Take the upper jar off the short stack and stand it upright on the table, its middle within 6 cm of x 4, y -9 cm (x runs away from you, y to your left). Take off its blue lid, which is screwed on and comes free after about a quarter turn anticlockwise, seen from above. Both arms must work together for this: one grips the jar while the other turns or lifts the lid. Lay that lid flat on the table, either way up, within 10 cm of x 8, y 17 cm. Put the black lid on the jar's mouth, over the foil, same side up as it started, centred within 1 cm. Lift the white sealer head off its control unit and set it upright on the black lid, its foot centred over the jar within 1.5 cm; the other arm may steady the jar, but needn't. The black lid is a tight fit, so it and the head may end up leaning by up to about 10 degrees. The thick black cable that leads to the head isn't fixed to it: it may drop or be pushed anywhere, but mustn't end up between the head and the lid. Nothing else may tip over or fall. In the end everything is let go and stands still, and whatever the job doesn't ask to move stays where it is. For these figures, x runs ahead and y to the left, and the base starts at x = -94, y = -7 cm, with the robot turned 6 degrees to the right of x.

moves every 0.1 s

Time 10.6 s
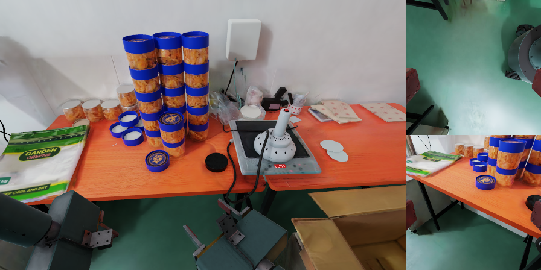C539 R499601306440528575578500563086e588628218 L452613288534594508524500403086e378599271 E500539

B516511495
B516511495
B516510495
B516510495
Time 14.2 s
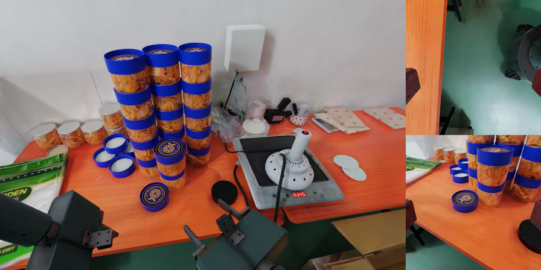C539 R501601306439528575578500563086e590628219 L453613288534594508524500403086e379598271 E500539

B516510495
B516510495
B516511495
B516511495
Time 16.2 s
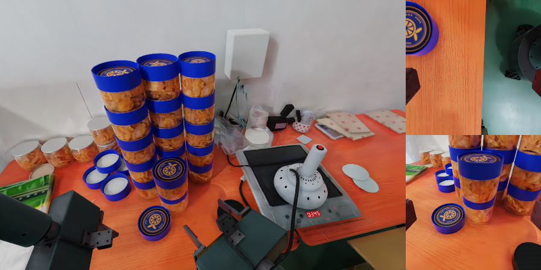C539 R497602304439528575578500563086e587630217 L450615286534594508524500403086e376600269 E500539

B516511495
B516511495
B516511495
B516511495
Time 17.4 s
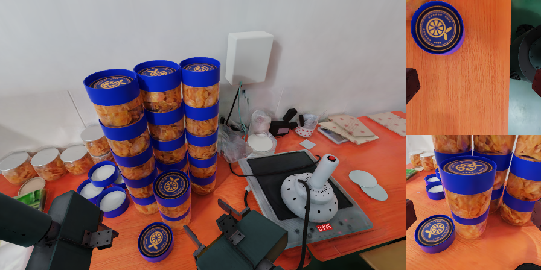C539 R501600306439528575578500563086e591627218 L454612288534594508524500403086e380597271 E500539

hold
hold
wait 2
R495506506502497503500
R490513512504495505500
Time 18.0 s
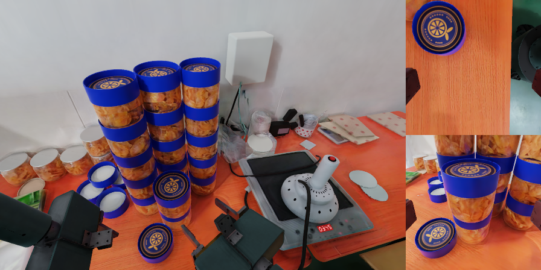C539 R500601307436524573575501566086e593627219 L454612288534594508524500403086e380597271 E500539

R486519519506493506500e529498517
R482522522508491508500e528497521
R483520522507492506500
R483517521505494503500
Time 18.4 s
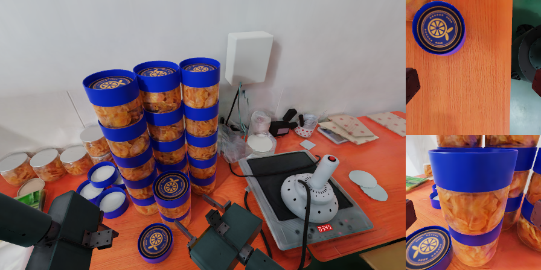C539 R492610316426511567567501574086e600626225 L454612288534594508524500403086e380597271 E500539

R483511518503497502500
R485508516502499502500
R484504514
R484502513
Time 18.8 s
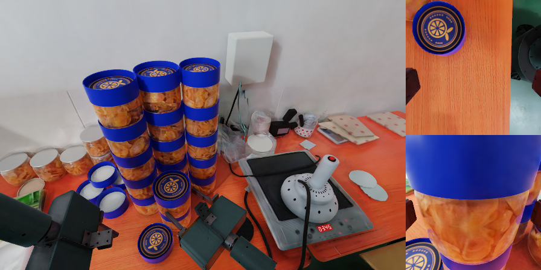C539 R486613322425507566566501575086e594626228 L454612288534594508524500403086e380597271 E500539

R491501507
R498499502
hold
hold
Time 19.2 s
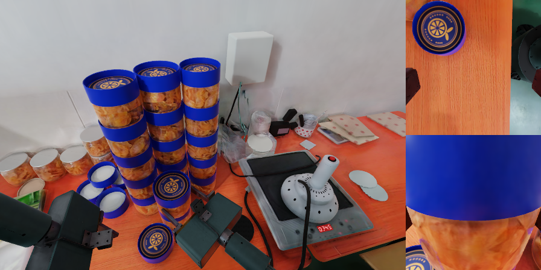C539 R484613324425507565566501575086e592625229 L454612288534594508524500403086e380597271 E500539

R500500500500499500484
R500500500500499500484
R500500500500500500486
R500500500500500500486
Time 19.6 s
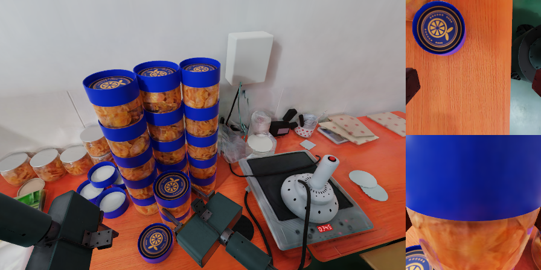C539 R484613324424507565565501576085e593625230 L454612288534594508524500403086e380597271 E500539

R500500500500500500486
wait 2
R501490499
R501480498
R507484487500499500490 Le518513495
R514493476 Le523517493
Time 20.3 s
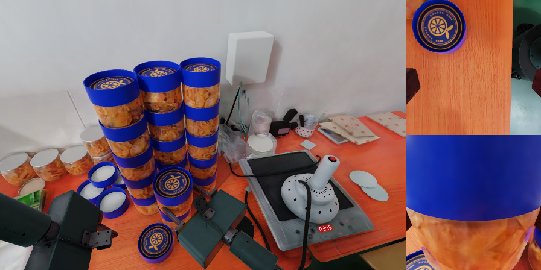C539 R486607321424507565565501576085e597625230 L454612288534594508524500403086e383600270 E500539

R520501466
R524505459
R524513458 L510500502499500503500e533509501
R523519460 L521501504498499506500e551509504
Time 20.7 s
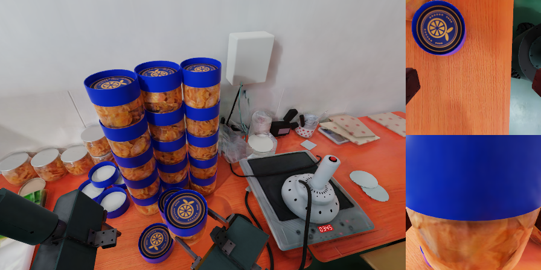C539 R496610304424507565565501576085e605627214 L457613288531595507524500403086e392601271 E500539

R518532470 L533501504498498508500
R513542479 L538502506497498510500
R509542486 L543502507497498510500e568493504
R505536491 L545501507497498511500e573493497
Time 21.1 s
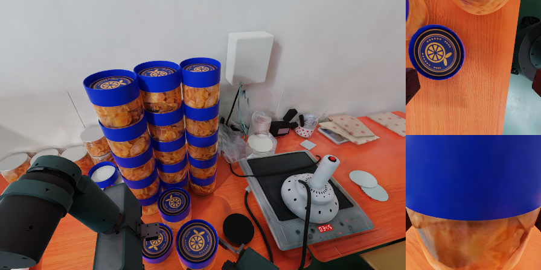C539 R501626295424508565565501576085e606627196 L473614292516599504529500404086e414597275 E500539

R502527496 L542501505496498511500
R500522499 L540499503497498509500
R500516500 L530500502498498507500e546490490
R500512500 L523498501498499506500e542495485
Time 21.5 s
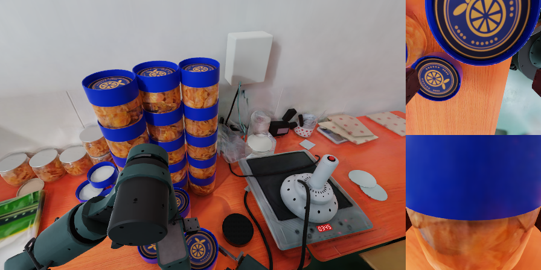C539 R501635295424507565565501576085e603627191 L488616295502600502532501405086e433591274 E500539

R500506500 L512499497497500503500
L503498496
L500498496
L500498496
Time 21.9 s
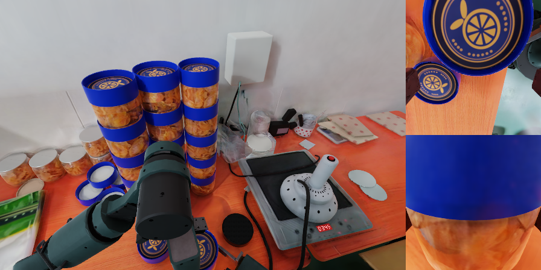C539 R501635295424507565565501576085e602626191 L490616295501600501532501405086e437590273 E500539

L500498496
L500498496
L500498498
hold
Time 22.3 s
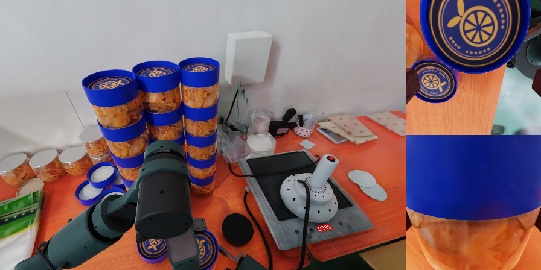C539 R501635295424507565565501576085e602626191 L490615294501600500531500405086e438591272 E500539

hold
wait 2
L499503501500504500500
L499507503501508500500
L498510505501512500500e501508493
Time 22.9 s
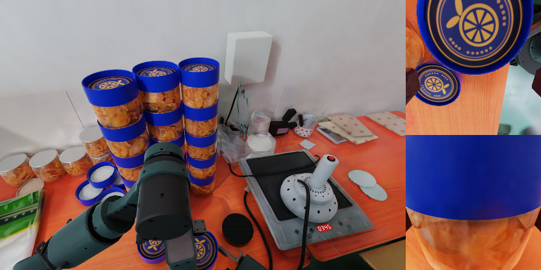C539 R501635295424507565565501576085e602626191 L489616294500600500525500403086e437591272 E500539

L497512505500516500500e502511491
L498515505500518500500
L499517507500520500500
L500515507500518501500e499506495
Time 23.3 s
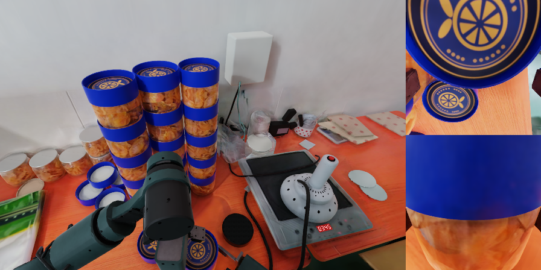C539 R501635295424507565565501576085e602626191 L489623298501600501493501400086e435594271 E500539

L501512506500516500500e505508491
L502510503500512500500
L503508503500509500500
L507506501500505500500e511505490
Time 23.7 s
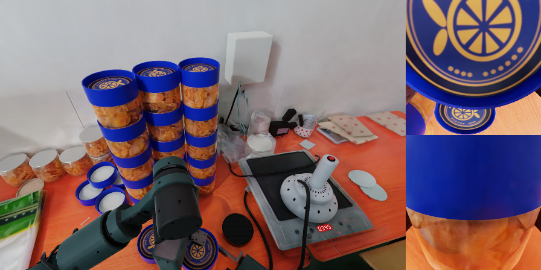C539 R501635295424507565565501576085e602626191 L490627299500600501476501403086e436596269 E500539

L510505498e519506484
L507503497
L502500499
hold
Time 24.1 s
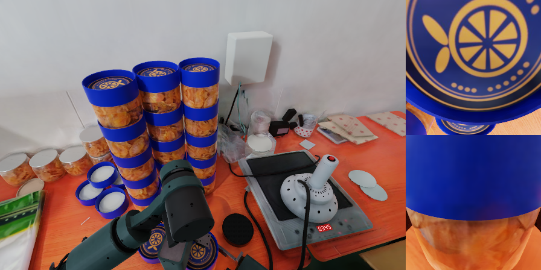C539 R501635295424507565565501576085e602626190 L491628299500600501476501403087e440597266 E500539

hold
L500500500500500500484
L500500499500500500484
L500500500500500500485
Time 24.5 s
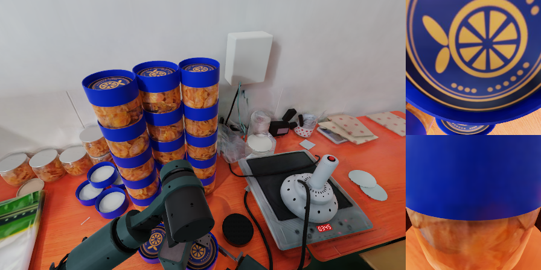C539 R501635295424507565565501576085e601626190 L491628299500600501476501403086e440597265 E500539

L500500500500500500485
L500500500500500500485
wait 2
R500500500500502500490 L500500499500496500490
R500500500500503500490 L500500498500491500490
R499500499500504500490 L500500496500486500490e513507484
R499500499500504500490 L500500495500483500490e517508480
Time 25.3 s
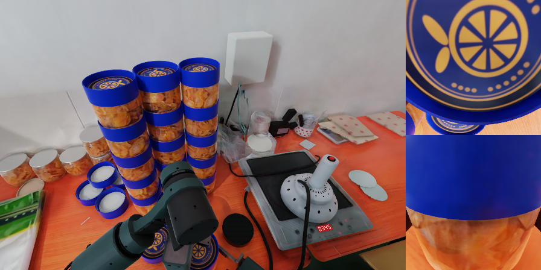C539 R501635295427507568568501574085e597626187 L491628298499600501488501401086e443598263 E500539

R500500500500504500490 L500501494500479500490
R500500500500504500490 L501500494500476499490
R500500499500504500490 L502500494499474499490
R500500500500505500490 L502501494499474500490
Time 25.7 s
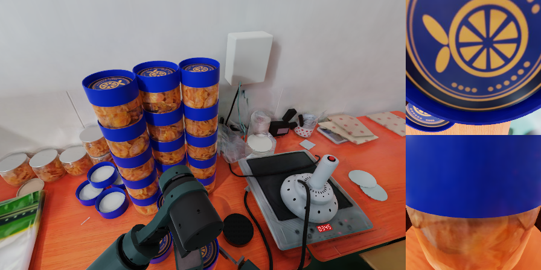C539 R501635295430506572572501570085e591624181 L492628296500600501525501403085e448601257 E500539

R500500500500505500490e474490483 L503500494500474500490e517501482
R499500499500504500490 L503500494500473500490e517501482
R499500499500504499490 L503500495500473500490
R499500499500504500490 L504500496500474500490
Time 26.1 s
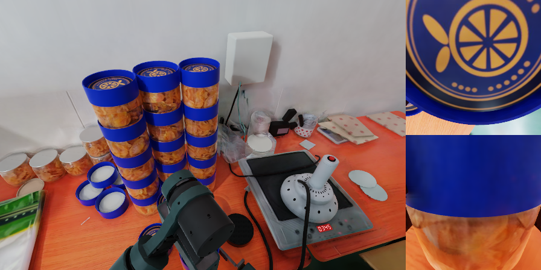C539 R501635295435507576576501565085e582620175 L493628293500600501561501421085e454601250 E500539

R499500499500504500490 L505500496500473500490
R500500499500504500490e471485487 L505500497500473500490
Re478488491 L505500497500475500490
L504500498500476500490
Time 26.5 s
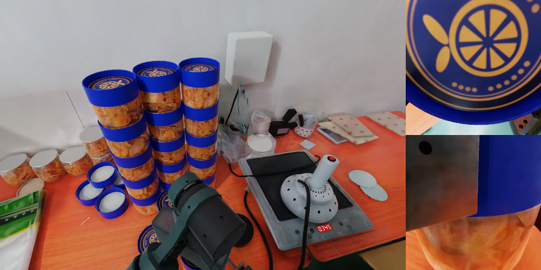C539 R501635295439506579579502561085e572615171 L495628291500600500588500452085e460600245 E500539

L504500499500481500490e503498498
L504499499500484500490e501499501
L501489499500490500490
L500479499500495500490
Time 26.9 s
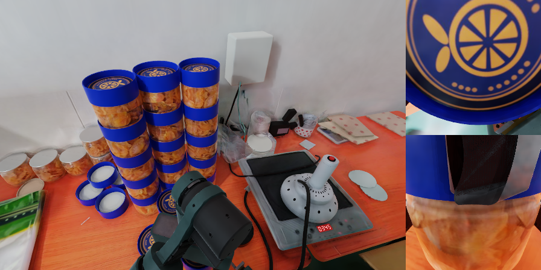C539 R501635295439506579579501561085e572615171 L497626290500600499597500474085e462598244 E500539

L500475499
Re493497498 L499476499
Re493497498 L499486500e499495509
L500496500e496500507
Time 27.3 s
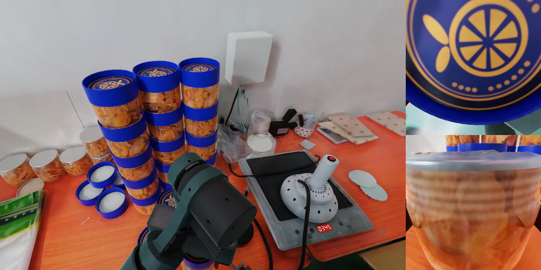C539 R501635295439506579579501561085e571614171 L497618290501600500597499476085e464594246 E500539

hold
hold
hold
hold
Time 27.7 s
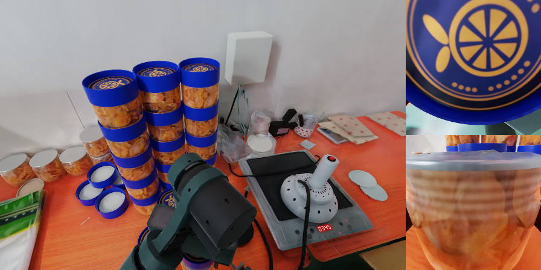C539 R501635295439506579579501561085e571614171 L497618290501600500597499476085e463594247 E500539

hold
hold
R499500500500500500514 L486501499501503500490
L472502498501506500490
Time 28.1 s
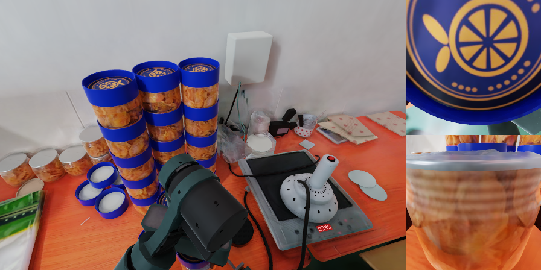C539 R501635294439506579579501561087e571614170 L493618290501600501596500473085e461596247 E500539

L457504497500508501490
L447505496500510501490
R507499491498501498500 L441506496500511501490
R514497482495501496500 L439506496500511500490
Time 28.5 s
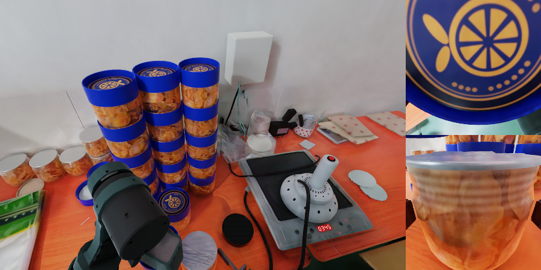C539 R503635292440510579580501560087e575615170 L470619288500600501590500457085e448606249 E500539

R518496480493501495500 L439505496500511500490
R521500480492501493500 L439505496500512500490
R521499493490503492500 L448515496500509500490
R523502504487505490500 L456525497500506500490
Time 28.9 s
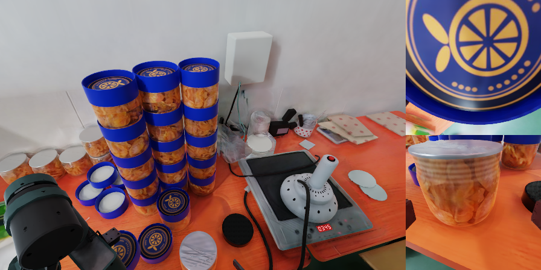C539 R512635287446528579583501556087e599622176 L446624286500600501583500444085e432614250 E500539

R524503512484507490500 L468534497500503501490
R524503514481508490500 L478540498
R523502516481508489500 L485536498
R524501517482508490500e478510551 L489528498
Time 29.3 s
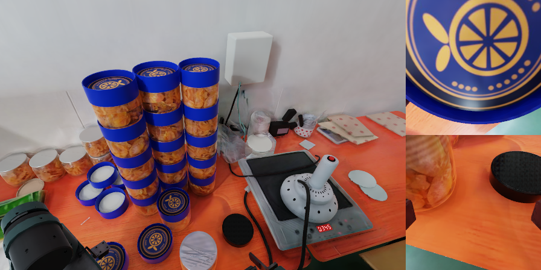C539 R522636293462557572589501546087e596626193 L437639286500600501582501443085e419622242 E500538

R522500519482508491500e479507561 L494521498
R519500521482507491500 L498517499
R516499522485507493500 L499509500
R513499520487506495500e487494553 L500502499
